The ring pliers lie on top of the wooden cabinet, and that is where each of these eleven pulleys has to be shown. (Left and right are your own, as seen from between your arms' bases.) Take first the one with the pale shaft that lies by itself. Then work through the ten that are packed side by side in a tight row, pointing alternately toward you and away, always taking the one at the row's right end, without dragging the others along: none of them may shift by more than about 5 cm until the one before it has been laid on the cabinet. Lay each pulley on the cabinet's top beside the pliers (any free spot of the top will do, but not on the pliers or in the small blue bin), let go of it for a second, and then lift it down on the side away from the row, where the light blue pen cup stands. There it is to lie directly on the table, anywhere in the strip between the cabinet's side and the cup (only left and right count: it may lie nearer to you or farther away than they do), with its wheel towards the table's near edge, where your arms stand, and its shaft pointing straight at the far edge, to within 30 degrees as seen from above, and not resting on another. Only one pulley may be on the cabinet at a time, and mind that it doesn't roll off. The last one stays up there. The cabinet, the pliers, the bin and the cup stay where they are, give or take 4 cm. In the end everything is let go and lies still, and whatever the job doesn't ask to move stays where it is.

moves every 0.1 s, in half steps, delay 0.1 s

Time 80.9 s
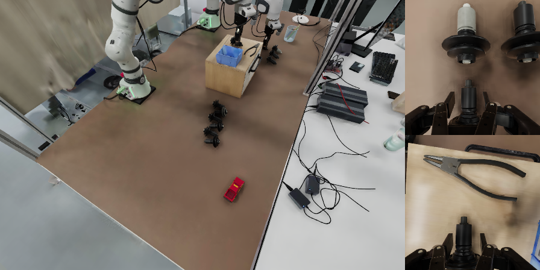C555 R557658536501600499468500405047e447562493 L629710612500600501452501412048e566565675

R498456501501500502494 L501472497500500500494
R496426495 L501440497500500500495
R497404491 L498414501
R488394460 L485386493
R478394427 L472370482501498502500
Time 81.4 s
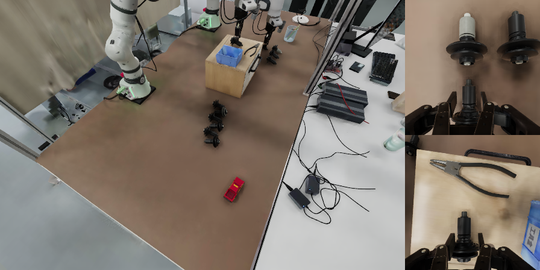C555 R556646535501600499468499405041e444559492 L630701611501600500452500412043e563562678

R467412382 L452368466
R456430350 L438370452501494502500
R442462330 L426380441503492503500
R433486322 L424386434503490503500
R427508322 L426392429503490501500
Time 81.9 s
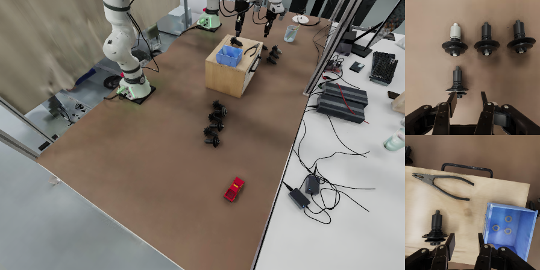C555 R550633509500600500468500405041e433552487 L620677602500600499452500412043e553554684

R428522326 L427396424503490501500
R432534331 L428400423503488501500
R435542334501496497500 L428402422503488501500
R438548337 L429406419503488501500
R442552340 L428406417503488501500
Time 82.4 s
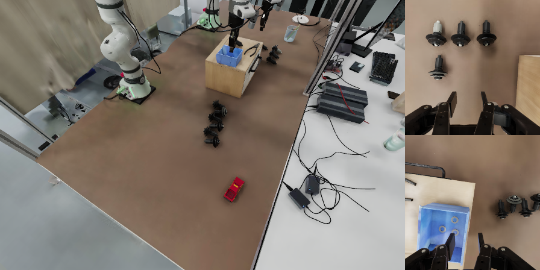C555 R538638475498600500468499405041e423547483 L605658588500600499456499410043e546550685

R444556342 L427410413503488501500
R447558343 L426410411503488501500
R449562344 L428414409503488501500
R452562345 L427418407504486501500
R454566346 L427426401504486501500
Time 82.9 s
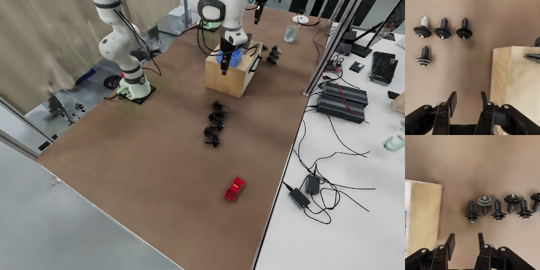C555 R527649444498600500468500405041e419546478 L588641573500600499460499409043e542551682

R459568347 L429434394504488499500
R463574346 L427446390504488499500
R466580344 L428454386504488499500
R470586343499496496500 L430474385506488498500
R472590342 L433490384505490496500
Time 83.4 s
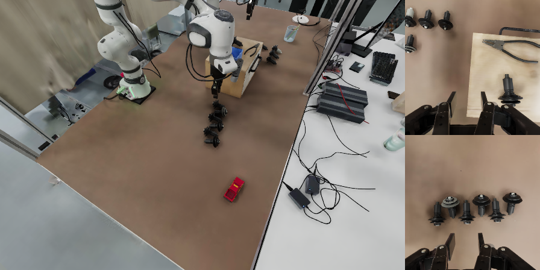C555 R515662414499600500468500405041e421549470 L570629556498600498463498407043e540555673

R476600347 L443520393505490496500
R479606350 L450540401504490494500
R491614372 L468556420504490494500
R503620393 L482562436504492494500
R515606429 L498556458502492495500
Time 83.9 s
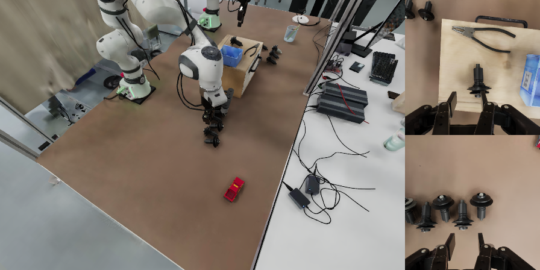C555 R506680390499600500469500405041e428555459 L557635541498600500465499406043e539564661

R522590454 L511546471502494495500
R526564472 L517534477500494494500
R527544480 L518524479498494494500
R525524481 L517516481498494494500
R524512483 L517510483498494494500
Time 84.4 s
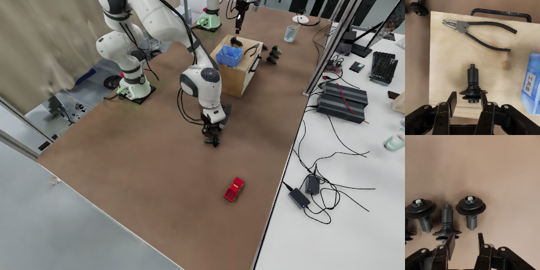C555 R506693386499600501469500405041e433560452 L556641539497600501466500406043e540568657

R522508484 L516508484498494494500
R522506484 L516508484498494494500
R521508486 L516508484498494494500
R521508486 L516508486498496494500
R517508488 L514506486498496494500
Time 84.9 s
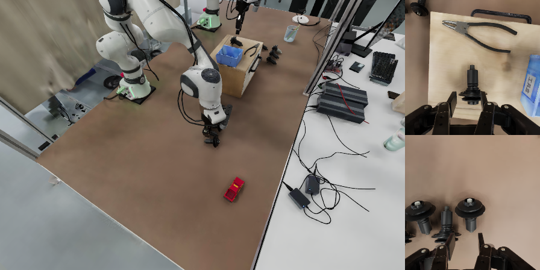C555 R507693385500600500469500405041e434561452 L557641539498600501467500406043e540568657

R514508491 L509504488
R509506495 L504500492
R504502499 L501498496
hold
R499496503
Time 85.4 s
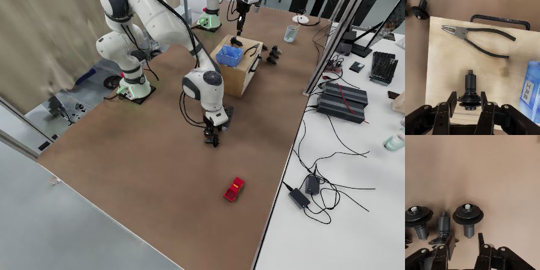C555 R509694384500600500470500405041e435563451 L558642537500600500468500405043e540569656

R499496503
R497496503
R497498503
R496498501
R496498501
R496498501
R496498501
R496498501
R497498503
R497498503
R497498503
R497498503
R497498503
R500518500 L502522499
R503538497499498498500 L502542495498500501500
R503560497 L504564494
R504580494 L504578492
R504582494 L502574493
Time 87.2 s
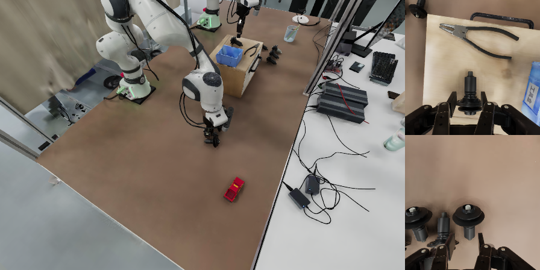C555 R509698384501600499470500405041e436564450 L558649537499600501468501405043e540570655

R506576494 L501562496
R508560493 L501544496
R510546492 L502532495
R512534492 L504522494
R512526492 L504518494
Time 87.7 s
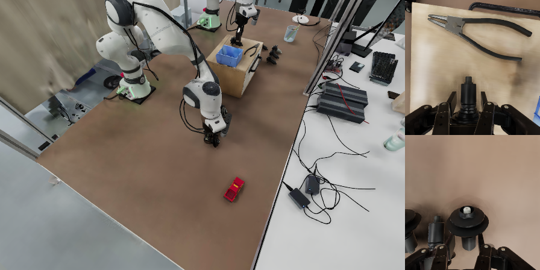C555 R508708385500600499470500405041e439568447 L558658537499600501468501405043e541571654

R508522493 L504512499
R507520495503500501500 L503510503499500498500
R507518495 L505506502
R507516495 L504504501
R507516495501498502460 L504502499497500499460
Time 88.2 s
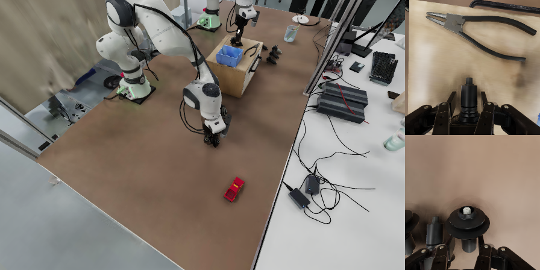C555 R508709385500600500470500405041e440569447 L558659537499600501468501405043e541571654

R507514495501498502460 L504502499497500499460
R509514495501498502462 L504502499497500499460
R507514495501498502471 L504502499497500499470
R507514495501498502473 L504502499497498499474
R507514495501498502473 L504502499497498499474
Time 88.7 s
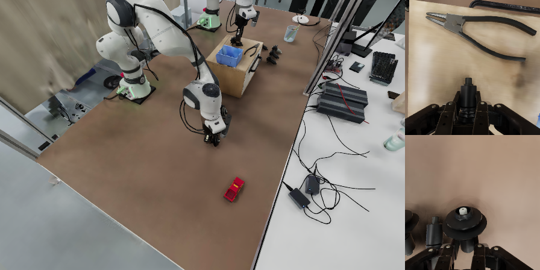C555 R508709385500600500470500405026e440569447 L558659537499600501468501405027e541571654

R507514495500498500473 L504502499497498499474
R507514495
R507514495
R507514495
R507514495
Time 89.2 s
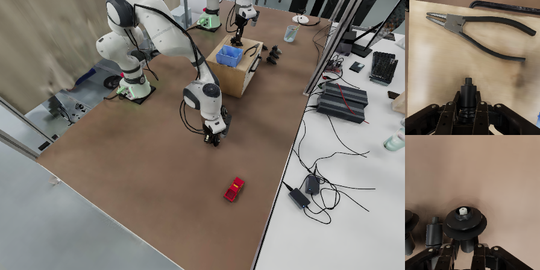C555 R508709385500600500470500405026e440569447 L558659537499600500468500405027e541571655

R507492495 L502488499
R507470495 L502476499
R508420497 L508454504
R507374502 L508434510
R508332529500488500490 L519418525502504499490
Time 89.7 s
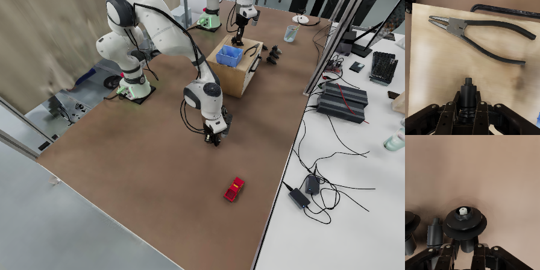C555 R509705384500600500471500404026e438566449 L560657537500600499469499405027e541569656

R509310556500480500490 L532412542504504501490
R512314595500470500490 L550422563505508502490
R512330623501464502490 L561438578505508502490
R509354645499458503490 L569464594506510504490
R505372653497454503490 L571486604506512504490
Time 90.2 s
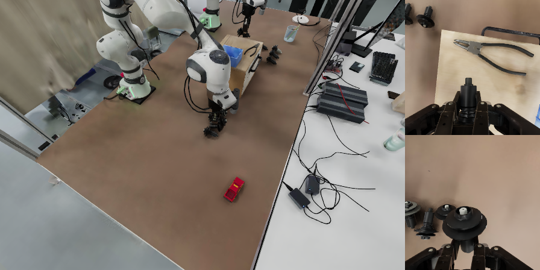C555 R517674399501600502487502401026e429555460 L572647545502600499469499405027e543564662

R505386657494450502490 L569508605504512505490
R502394656494448502490 L565522600502512506490
R502400656494446502490 L561536595500512506490
R504404656494444502490 L558542592500514506490
R508410654494444500490 L555550589498514507490
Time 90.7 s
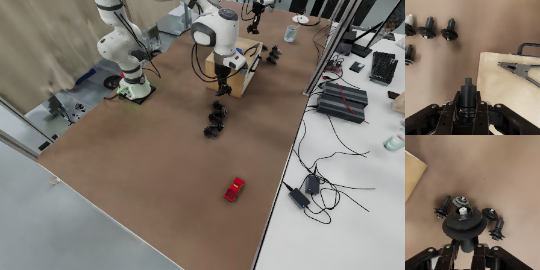C555 R524655430500600503520503402026e421548473 L590654562503600501464502407027e547558671

R510414655494442500490 L553552585498514507490
R512422655494442500490 L551554579498514507490
R515426656494442500490 L552556575498512507490
R521428656496442499490 L551560571498512507490
R527430654496442499490 L551562567498512507490
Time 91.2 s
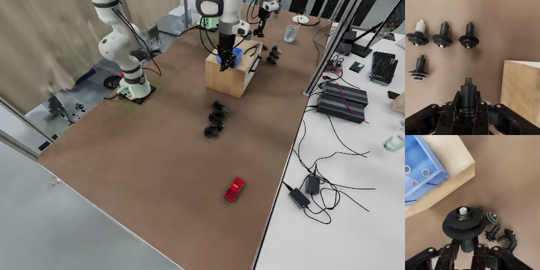C555 R530643463500600502555502417026e416545482 L604669578503600501459502409027e550557676

R533436654496444499490 L549568561498512507490
R538442656496446499490 L550572557498512507490
R541452657496448499490 L548584547498510507490
R547462657496450501490 L546592541498510505490
R553482655496452501490 L535594526498508505490
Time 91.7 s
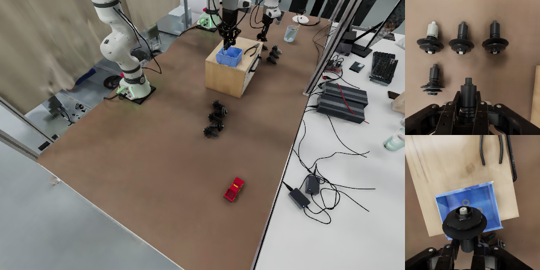C555 R536633497500600502581501441026e418546487 L616685592502600501455502411027e556559676

R556496654496454501490 L527592516498508505490
R559522649496460501490 L513580502498508505490
R559542644496464499490 L506570492499506504490
R553566615496474499490 L501556485499506504490
R550580588496482499490 L500544483499504504490
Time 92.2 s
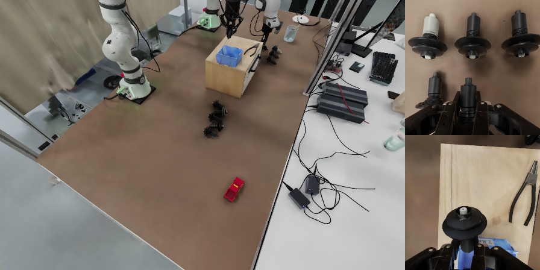C555 R542639529499600501594502466026e430550490 L619702597501600501454501411027e562564673

R543580549497494497490 L502534482
R537572521 L504526482
R530554502498504494490 L506520481
R523538494495506493490 L505516479
R518522491495506493490 L507512478
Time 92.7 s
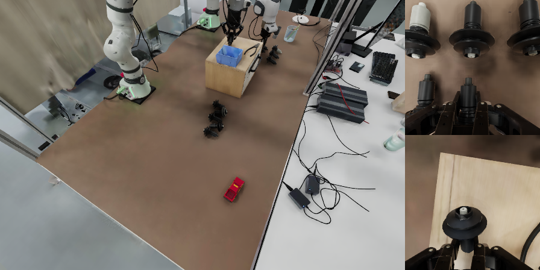C555 R546654536496600502596504471026e440556491 L619709597501600500454501411027e564567670

R514514491495506493490 L507510478
R512508492495506493490 L507506478
R509506490495506491490 L507506478
R509502490495506491490 L507502478
R509502490495506491490 L508500480
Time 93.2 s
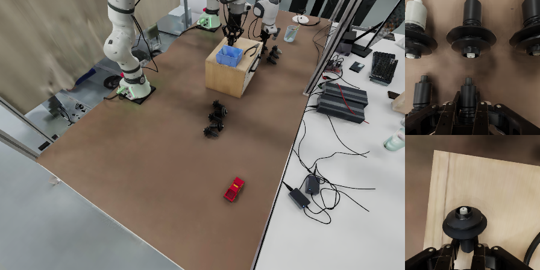C555 R546657536496600502595504470026e442557491 L619711597501600500453501411027e565568670

R509502490495506491490 L508496480
R509502490495504491490 L508496480
R509502490495504491490 L507496478
R505502490495504493490 L507496478
R501502491497504497490 L504496482
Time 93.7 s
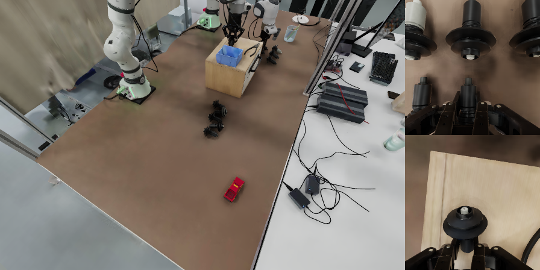C555 R547657536499600501595501469026e442557491 L620711596501600500453500412027e565569669

R499502490 L500498489
R499502490 L496500495
R499502490 L493500498
R499502490 L494498500
R499502490 L496498501
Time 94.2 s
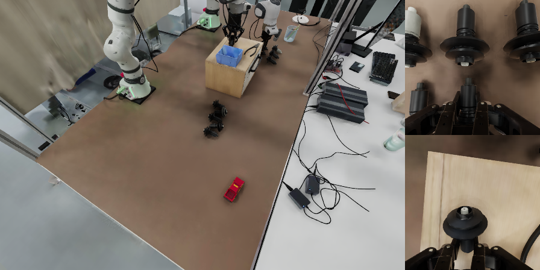C555 R548657536500600501595501468026e441557491 L620711594500600500452500412027e565570668

R499502490
R499502490
R499502490
R499502490
R499502490
R497502491
R499502490
R499502490
R499502490
R499502490
R499502490
R499502490
R499502490
R499502490498500501522 L499498503500500500522
R499502490498500501522 L499498503500500500522
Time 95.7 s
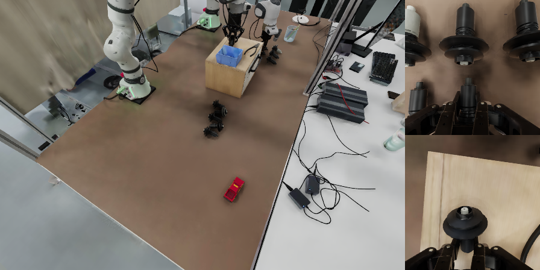C555 R548657536500600501595501468026e441557491 L620711594500600500452500412027e565570668

R499502490498500501522 L499498503500500500522
R498500494500500500514 L499500503500500500514
R497496497500500500506 L497502503500500500505
R498494501 L498504505
R496494501 L498504505
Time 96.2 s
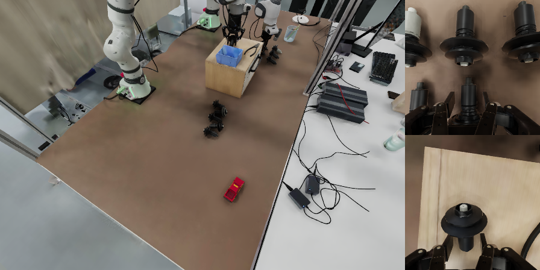C555 R548658535500600500595500468047e441557491 L620710594500600500452500412048e565570668

R496494501 L499502503
R496494501
R496494501
R496496501
R496498501
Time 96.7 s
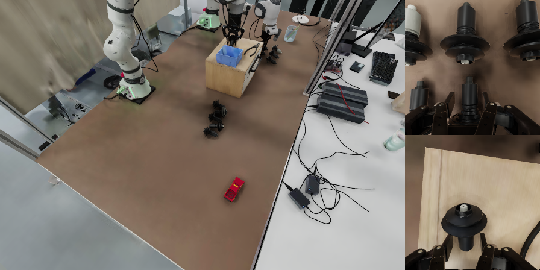C555 R548657535500600500595500468047e441557491 L620710594499600501452500412048e565569669

R496478499501500502494 L500484500500500500494
R497458499501500502494 L500470500500500500494
R495430493 L499438498500500500495
R495408493 L496412501
R489396463503508503500 L482386491500510500500
